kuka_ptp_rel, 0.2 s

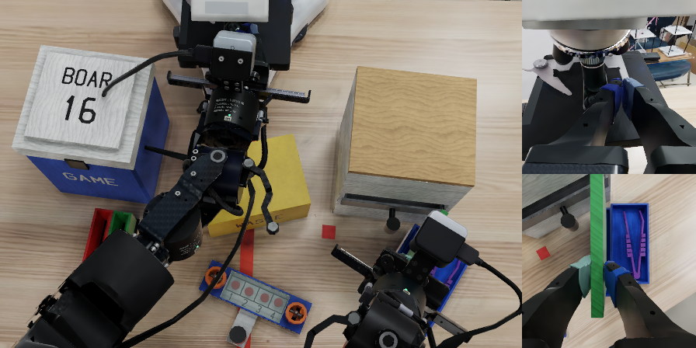R joints -25 -2 -4 124 -8 -35 -55, 213 -195 145, 50 -31 -81, -53 -85 0, 9. L joints -36 0 44 56 -28 30 -7, 480 5 221, 99 -13 -11, -13 -99 1, 0. Camera 58 -25 903, 33 1 -94, 4 -100 0

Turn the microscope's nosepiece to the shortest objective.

R: PTP_REL {A1 -0.39, A2 -0.05, A3 0.25, A4 -2.60, A5 2.07, A6 -0.08, A7 3.56}
R: GRIP(0.0)
